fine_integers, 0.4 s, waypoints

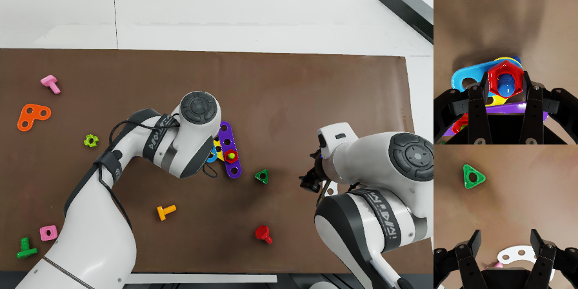R 489 -273 132, 0 0 -100, 87 -50 0, 74. L 587 39 37, -1 0 -100, 100 6 -1, 44. Camera 459 14 760, 15 -2 -99, 0 -100 2
48940,-27278,13166,27191,15675,-56,7380,58719,3859,3717,-21498,-22833,41,4415

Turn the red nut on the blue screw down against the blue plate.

48930,-27264,13153,27094,15800,-21,7399,58768,3899,3464,-28922,-12103,29,399
